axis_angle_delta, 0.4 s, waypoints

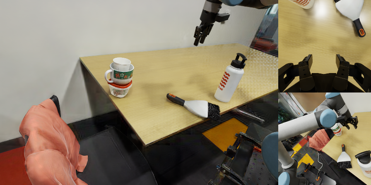R 577 -396 306, 8 -10 -99, 9 99 -9, 51. Camera 254 526 530, 49 -68 -54, -75 -64 13

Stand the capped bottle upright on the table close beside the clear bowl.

position: -16.3 -8.6 2.0; rotation: 0.00 -0.25 -0.97 34.7; gripper: 5.1
